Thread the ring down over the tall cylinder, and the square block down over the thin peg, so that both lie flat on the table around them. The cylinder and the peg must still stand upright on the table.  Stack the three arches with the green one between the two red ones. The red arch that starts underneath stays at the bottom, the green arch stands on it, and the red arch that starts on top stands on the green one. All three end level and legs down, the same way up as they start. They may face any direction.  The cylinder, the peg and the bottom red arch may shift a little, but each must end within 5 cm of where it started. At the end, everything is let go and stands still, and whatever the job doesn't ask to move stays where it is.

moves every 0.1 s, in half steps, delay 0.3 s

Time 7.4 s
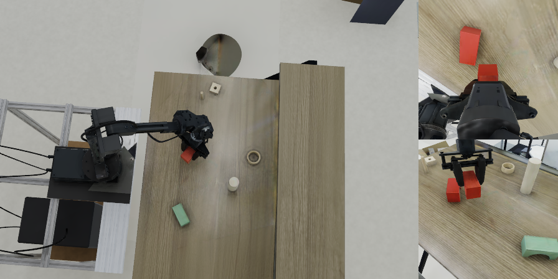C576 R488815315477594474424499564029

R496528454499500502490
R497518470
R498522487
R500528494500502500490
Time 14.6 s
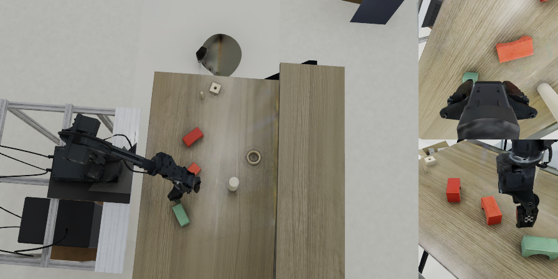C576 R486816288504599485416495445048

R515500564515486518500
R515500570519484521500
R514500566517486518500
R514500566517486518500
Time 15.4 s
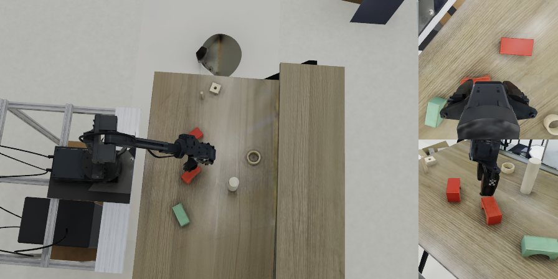C576 R492816313480598506427490432048

R513500565517486520500
R510500566515486518500
R513500571519486521500
R513500565517486518500
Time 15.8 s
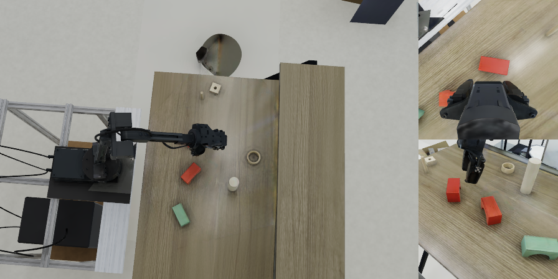C576 R495817325467593515435489425048

R513502565517486518500
R513498571519486521500
R510500566517488520500
R513490565517488514500
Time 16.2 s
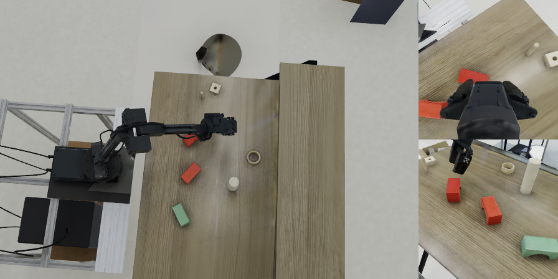C576 R498817338455587522441490420048

R518474567518488510500
R522468568518490508500
R519452578522486505500
R518436586527484502500
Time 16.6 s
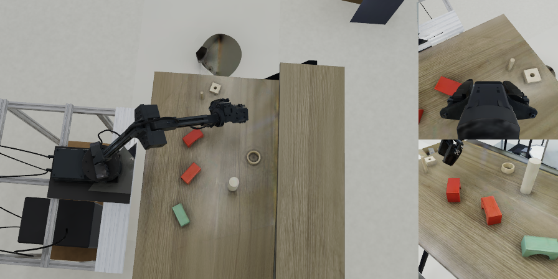C576 R501816350444578528448494415048

R509426589529478501500
R498426585528472503500
R499486550516480509500
R505546518504488514500
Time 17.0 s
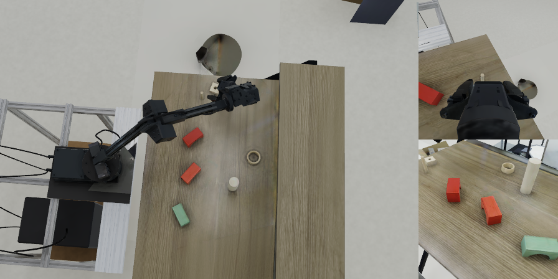C576 R506805365440572535456507411048

R501572498496494520500
R498566493494498519500
R497548491495500515500
R499540491496500511500
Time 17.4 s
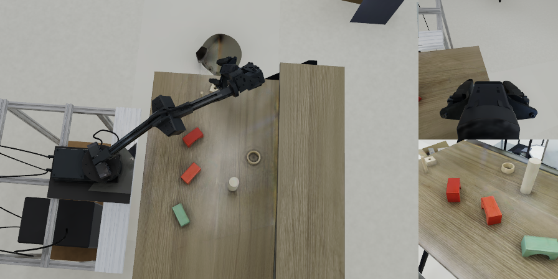C576 R506805375432565534466512407048

R500530494498500508500
R497524495498500506500
R497518495498498506500
R499514496
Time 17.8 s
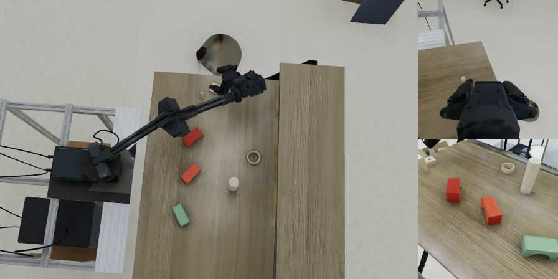C576 R506814374427560532464505407048

R500516494499500504500
R500512494
R500510494501500503500
R498512493501498504500
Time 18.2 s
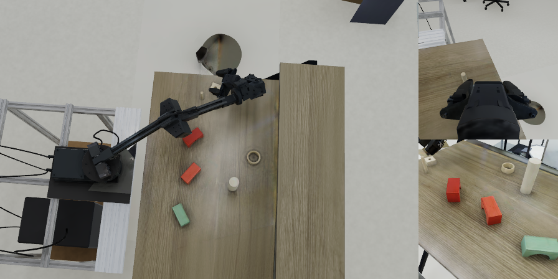C576 R505819373425558531464502407049

R499510496
R499504497
hold
R501496498
